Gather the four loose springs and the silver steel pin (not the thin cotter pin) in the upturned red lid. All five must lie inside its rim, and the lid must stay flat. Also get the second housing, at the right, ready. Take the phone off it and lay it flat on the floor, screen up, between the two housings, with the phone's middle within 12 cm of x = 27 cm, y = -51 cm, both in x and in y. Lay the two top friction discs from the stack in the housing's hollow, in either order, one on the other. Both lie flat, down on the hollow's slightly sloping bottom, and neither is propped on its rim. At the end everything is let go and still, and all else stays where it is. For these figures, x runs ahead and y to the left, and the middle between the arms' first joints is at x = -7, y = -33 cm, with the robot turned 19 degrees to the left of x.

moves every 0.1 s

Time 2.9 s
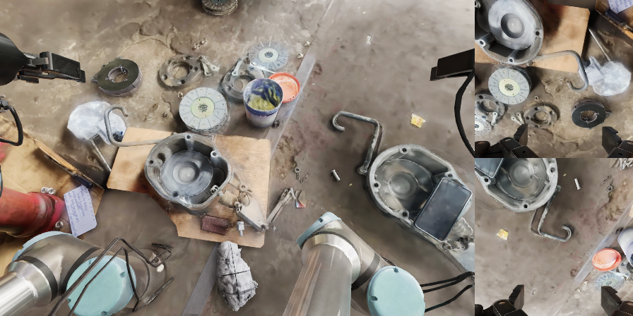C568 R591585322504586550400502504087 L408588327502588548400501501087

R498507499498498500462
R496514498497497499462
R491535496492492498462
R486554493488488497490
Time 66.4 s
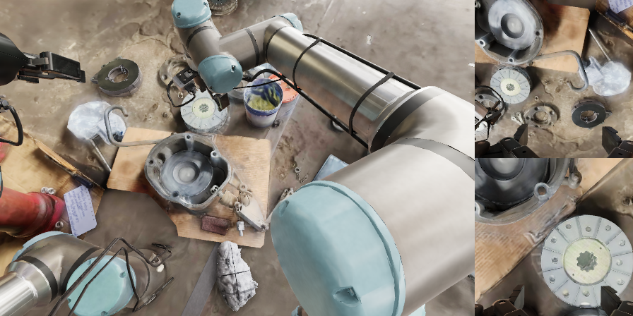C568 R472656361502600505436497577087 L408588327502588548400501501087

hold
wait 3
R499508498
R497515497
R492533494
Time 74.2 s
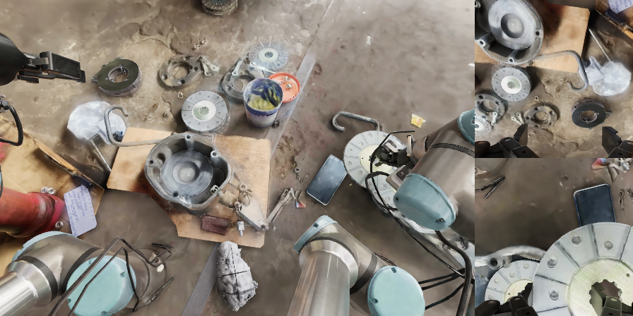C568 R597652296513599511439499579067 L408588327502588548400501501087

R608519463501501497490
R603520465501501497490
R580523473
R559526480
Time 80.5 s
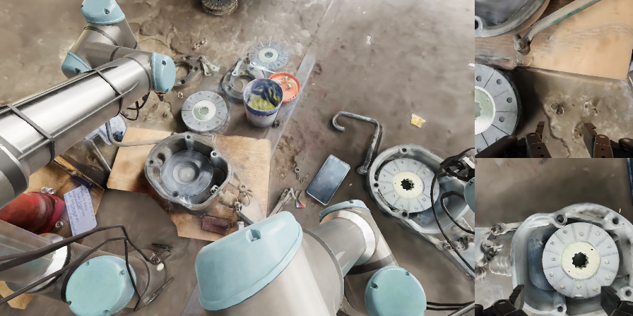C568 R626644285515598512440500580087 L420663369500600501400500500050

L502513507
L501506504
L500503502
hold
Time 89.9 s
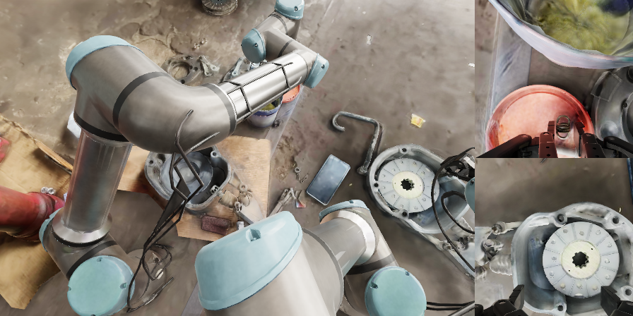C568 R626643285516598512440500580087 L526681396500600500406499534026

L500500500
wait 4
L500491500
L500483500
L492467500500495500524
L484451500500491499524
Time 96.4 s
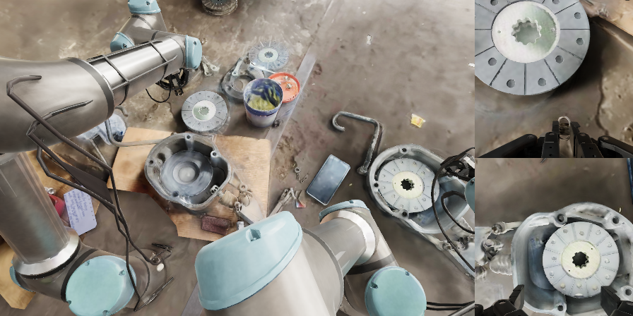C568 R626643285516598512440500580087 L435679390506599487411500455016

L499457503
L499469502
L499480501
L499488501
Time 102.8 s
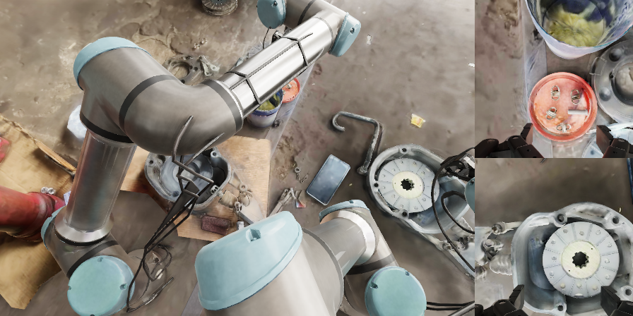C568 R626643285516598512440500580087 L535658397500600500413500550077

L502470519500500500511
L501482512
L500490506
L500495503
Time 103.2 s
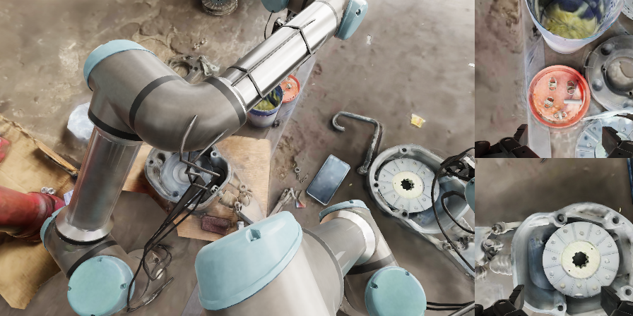C568 R626643285516598512440500580087 L536651402500600500413500550087

L499497502
L499498501
L499498501
hold
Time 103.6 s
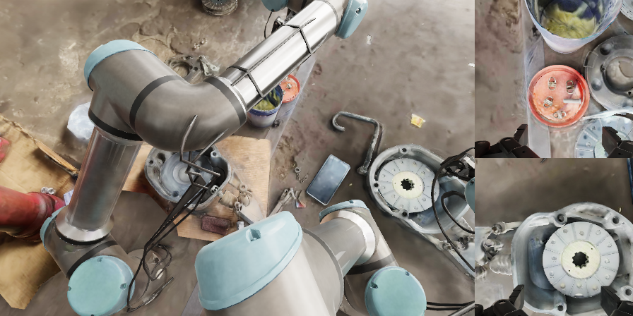C568 R626643285516598512440500580087 L536650402500600500413500550087

hold
hold
hold
hold
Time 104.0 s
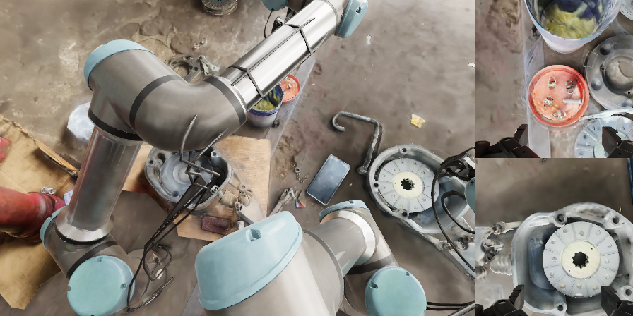C568 R626643285516598512440500580087 L536650402500600500413500550087

hold
hold
hold
hold
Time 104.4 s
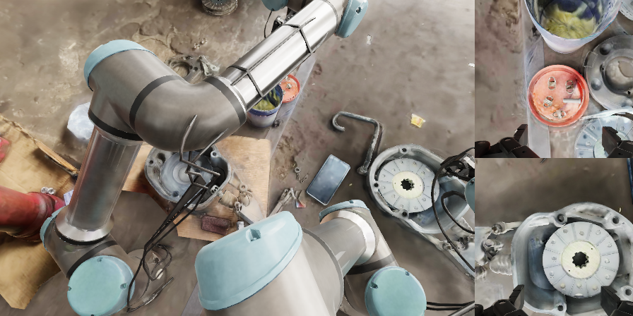C568 R626643285516598512440500580087 L536650402500600500413500550087

hold
hold
hold
hold
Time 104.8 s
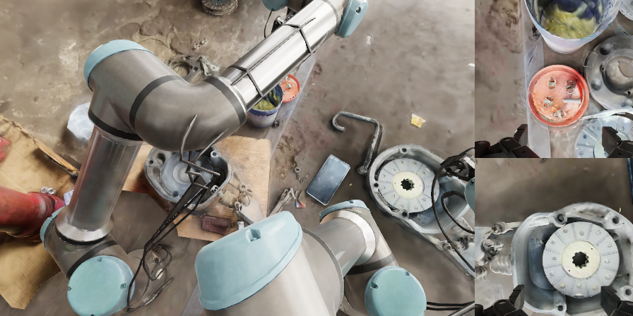C568 R626643285516598512440500580087 L536650402500600500413500550087

done
